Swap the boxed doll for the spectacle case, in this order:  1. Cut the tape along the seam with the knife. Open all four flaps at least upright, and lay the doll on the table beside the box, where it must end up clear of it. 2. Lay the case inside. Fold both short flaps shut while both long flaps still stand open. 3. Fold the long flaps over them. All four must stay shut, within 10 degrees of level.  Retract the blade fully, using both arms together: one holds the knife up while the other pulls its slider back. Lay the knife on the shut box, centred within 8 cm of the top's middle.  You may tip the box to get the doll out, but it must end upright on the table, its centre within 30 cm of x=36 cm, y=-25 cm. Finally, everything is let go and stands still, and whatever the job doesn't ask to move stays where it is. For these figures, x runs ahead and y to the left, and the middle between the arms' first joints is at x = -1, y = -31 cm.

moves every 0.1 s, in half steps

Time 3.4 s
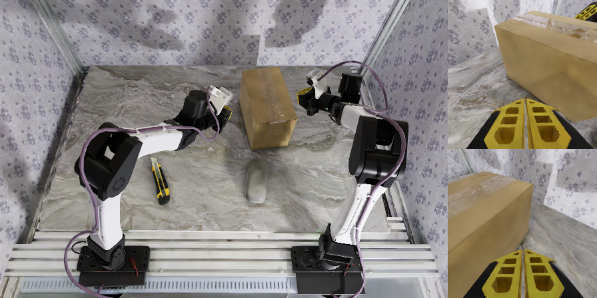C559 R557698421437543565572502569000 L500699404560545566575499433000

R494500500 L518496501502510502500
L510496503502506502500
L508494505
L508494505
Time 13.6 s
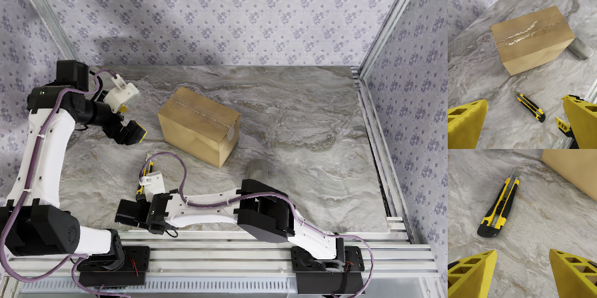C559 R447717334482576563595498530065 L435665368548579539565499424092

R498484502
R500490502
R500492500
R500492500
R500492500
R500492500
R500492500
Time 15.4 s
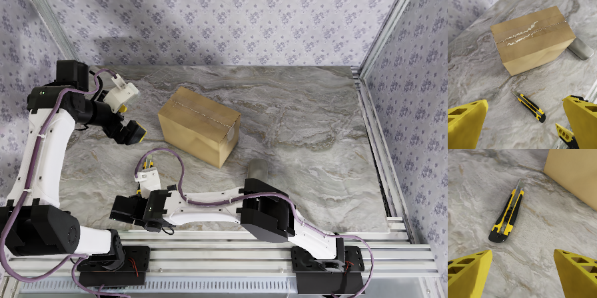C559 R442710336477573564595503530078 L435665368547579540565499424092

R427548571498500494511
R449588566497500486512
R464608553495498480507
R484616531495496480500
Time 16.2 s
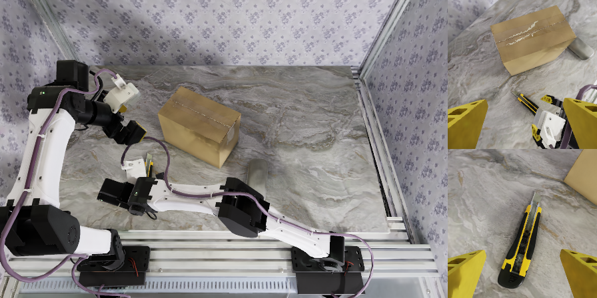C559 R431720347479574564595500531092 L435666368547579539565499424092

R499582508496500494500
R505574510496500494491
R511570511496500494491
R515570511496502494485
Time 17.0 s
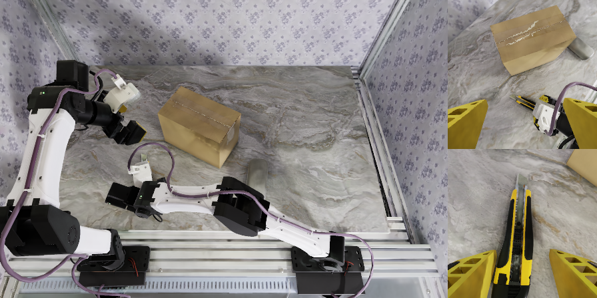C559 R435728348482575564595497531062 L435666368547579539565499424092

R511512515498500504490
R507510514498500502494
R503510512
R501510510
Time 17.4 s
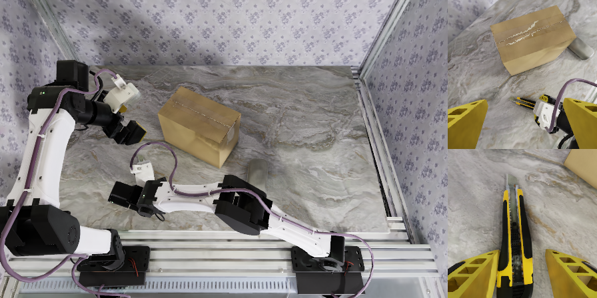C559 R436728349482575564595497531055 L435666368547579539565499424092

R501510508
R501510508
R501510508
R501510508
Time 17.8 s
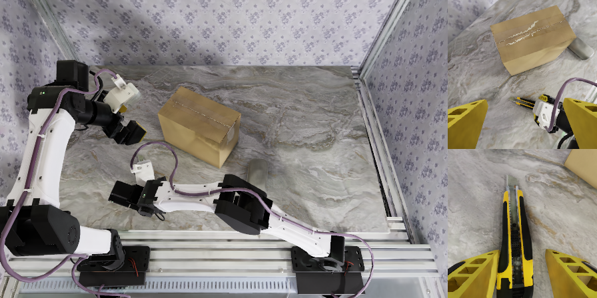C559 R436729349481575564595498531055 L435666368547579539565499424092

R500510506
R502510502
R502508500
R502508498
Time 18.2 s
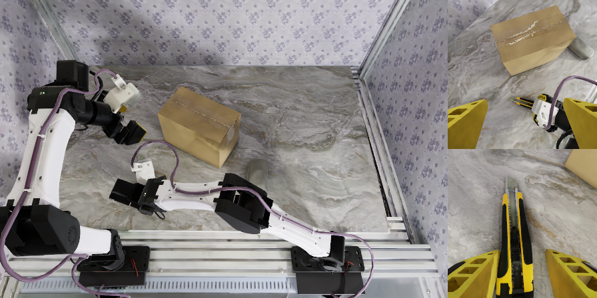C559 R436729350480575563595499531055 L435666368547579539565499424092

R502508498
R502508498
R502508498
R502508498
R502508498
R502508498
R502508498
R502506498
R502506498
R502506498
R502506498
R502506498
R502506498
R500506498
R493506492500498500494
R485508487500496500494
R485508489500498500472
R487508493500498500475
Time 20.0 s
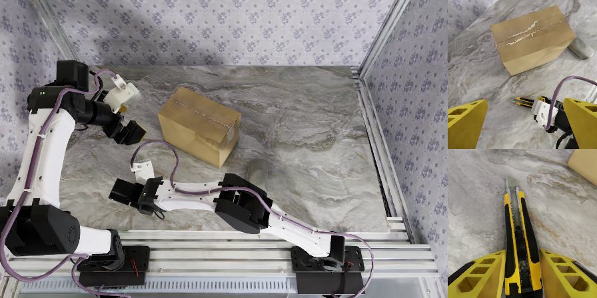C559 R435729350479575563595500531038 L435666368547579539565499424092

R492508497502500500486
R494508496502500500487
R494508496502500500487
R494508496
R496508496
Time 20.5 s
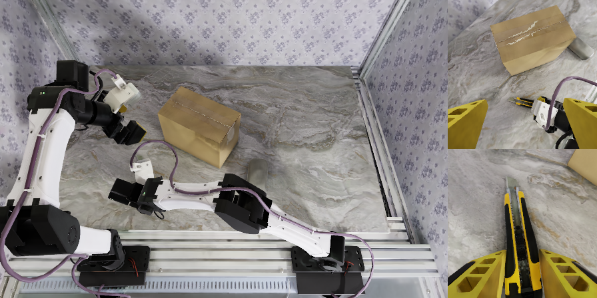C559 R435729350480575563595500531038 L435666368547579539565499424092

R496508496
R507470491
R517432489
R527396486
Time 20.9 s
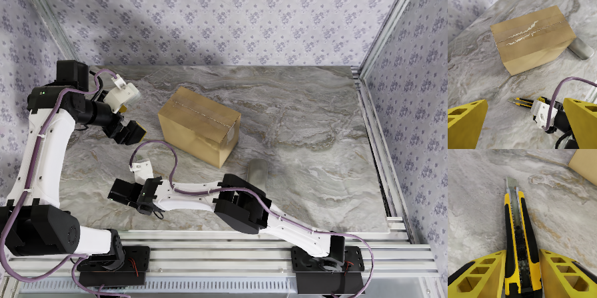C559 R435729350480575563595499531038 L435666368547579539565499424092

R535360485
R525364488
R510374497505500512490
R498394500505500516490
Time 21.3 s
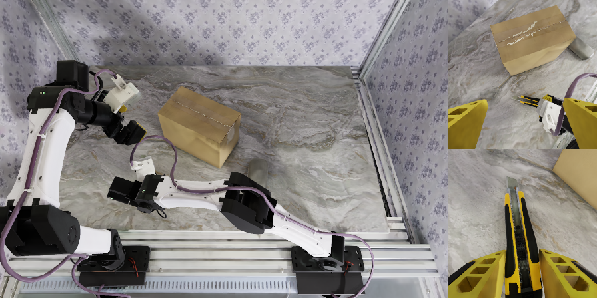C559 R440722348485578561595493532038 L435666368547579539565499424092

R494412502505500516490
R492414503505500516490
R490414503505500518490
R490416503505502518490
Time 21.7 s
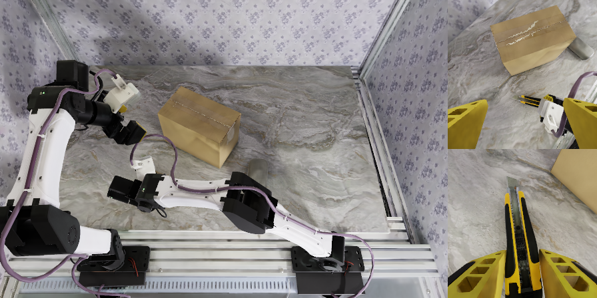C559 R440720348485578561595494532038 L435666368547579539565499424092

R490424503505502516490
R492446503505500512490
R496472502502500506490
R498492502
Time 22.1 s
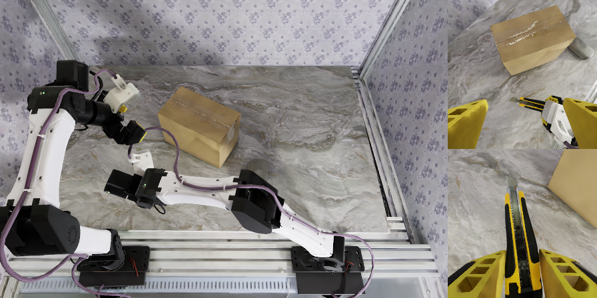C559 R439711348480576562595499532038 L435666368547579539565499424092

R498504502
R498504502
R498504502
R498504502
R498504502
R498504502
R498504502
R500504502
R500506502
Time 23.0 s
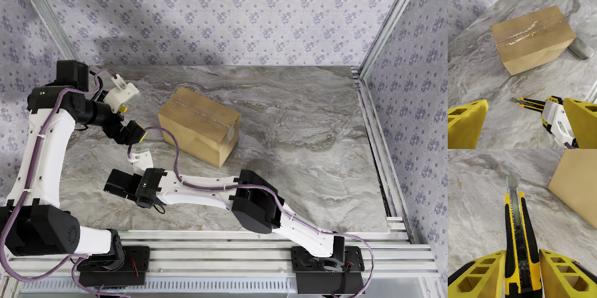C559 R439710348479575562595499532038 L435666368547579539565499424092

R500508502
R500506502
R500506502
R500506502
R502508502
R502508502
R502508502
R544480499507490483490
R588454494512480469490
R628426491517472457490
R634382495521466460490
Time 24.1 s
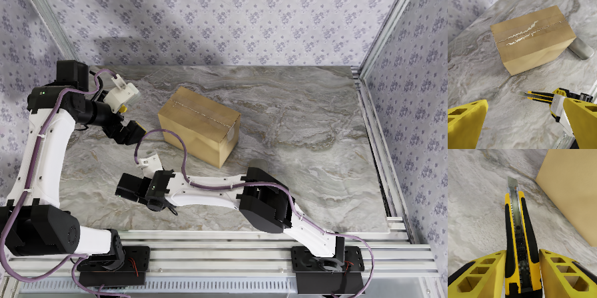C559 R451709346487576563590482540038 L435666368547579539565499424092

R632358499523464462490
R638368498523462456490
R646392496522462448490
R654412493520462442490
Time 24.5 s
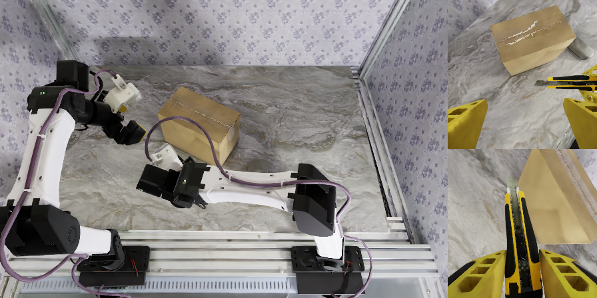C559 R469688345486571569576463553038 L435666368547579539565499424092

R654418499522462436490
R649412508522460436490
R625416533523460434490
R604422555525458430490
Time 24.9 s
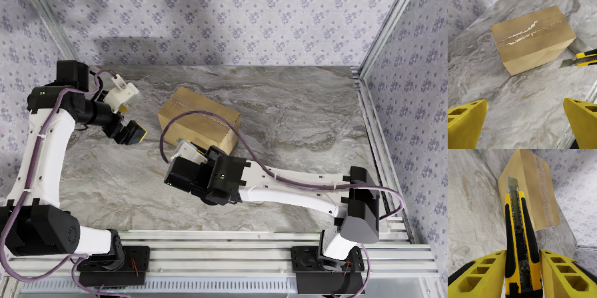C559 R487674347490566575552439560038 L435666368547579539565499424092

R568438577525458426490
R542450587525454424490
R515450597525452428490
R493438605525450434490
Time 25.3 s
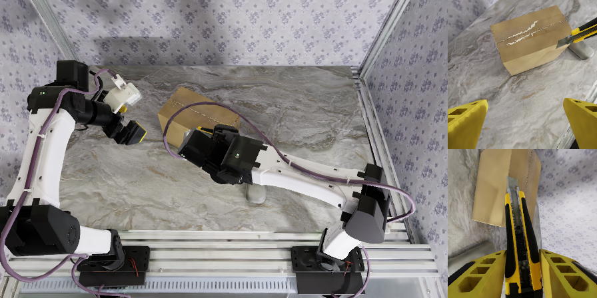C559 R494667360497560580512421560038 L435666368547579539565499424092

R478430612528450438490
R470432614528448438490
R466452611526450440490
R459464605524450442490
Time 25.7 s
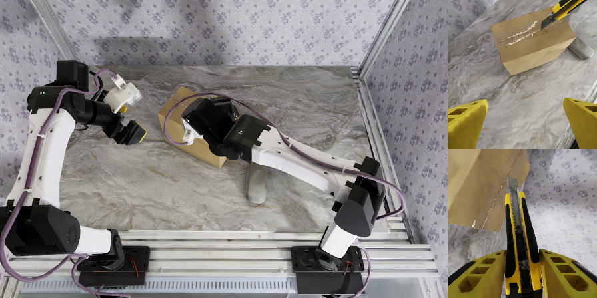C559 R493659376498551586474417549038 L435666368547579539565499424092

R448486592521452450490
R440500584519452457490
R448500558514464473490
R460492535509474489490
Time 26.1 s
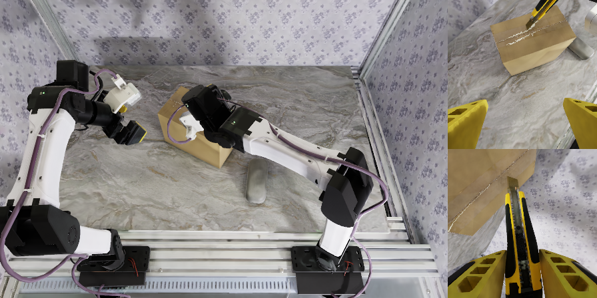C559 R488661387495547588446425537038 L435666368547579539565499424092

R471484518508482501490
R477480512507488508490
R481484511505490510490
R483486509503492512490
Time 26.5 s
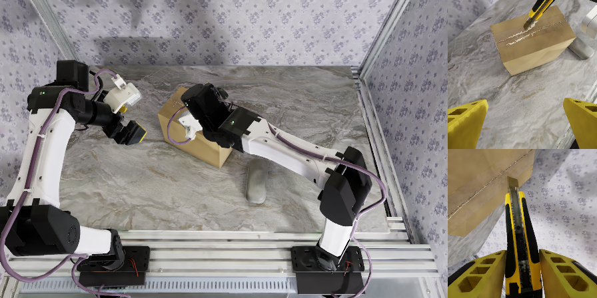C559 R486660388492546589443425533038 L435666368547579539565499424092

R487490509501494510490
R492492507501496508490
R496494504
R498496502
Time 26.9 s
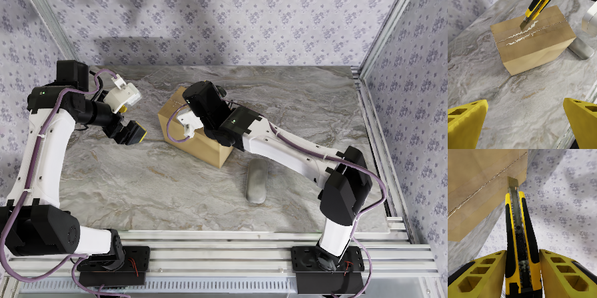C559 R485659389488545588445423532038 L435666368547579539565499424092

hold
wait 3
R502504500
R502510502
R500514502
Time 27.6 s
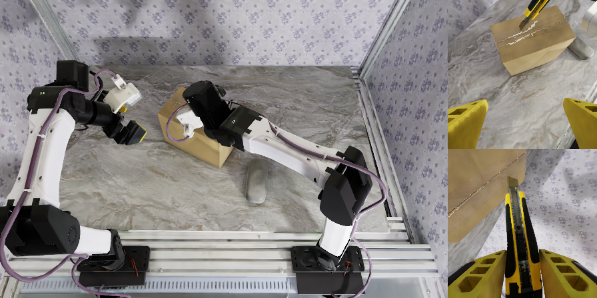C559 R484659389487544589446422531038 L435666368547579539565499424092

R500520502
R502528502
R502534502
R504542500
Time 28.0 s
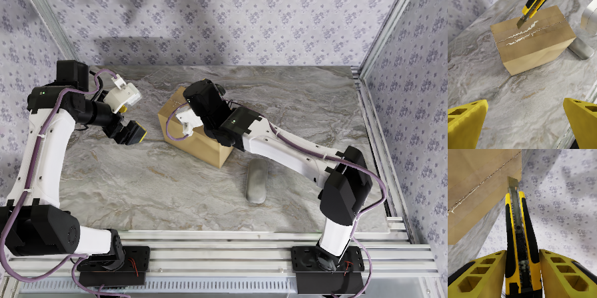C559 R484659390487543589447421530038 L435666368547579539565499424092

R504546498496500494490
R504548498496500494490
R504548498496500494490
R502546498
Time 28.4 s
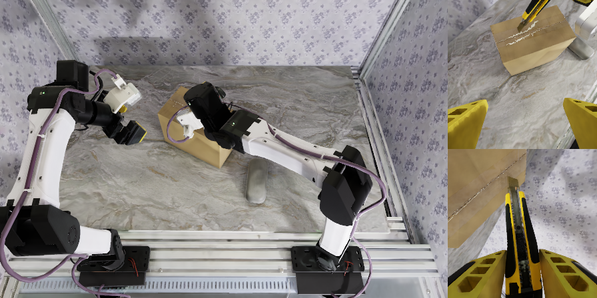C559 R484662390487543589447421531038 L435666368547579539565499424092

R502546498
R502542498
R504538498
R504534498496500494490
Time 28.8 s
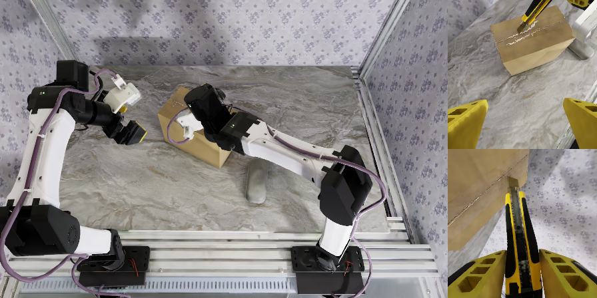C559 R484663390487543589447421530038 L435666368547579539565499424092

R504534498496500494490
R504534496496500494490
R504536496496500494490
R504530496496500494490
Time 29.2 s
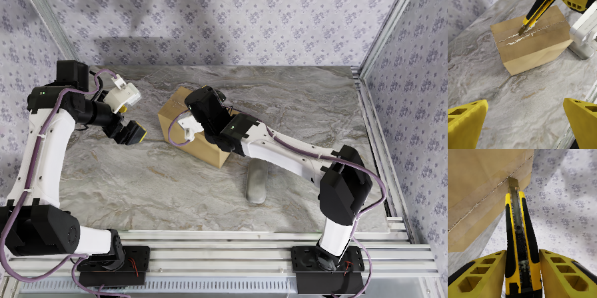C559 R485665390487544589446421531038 L435666368547579539565499424092

R502516498
R500512498
R500512498
R500510498
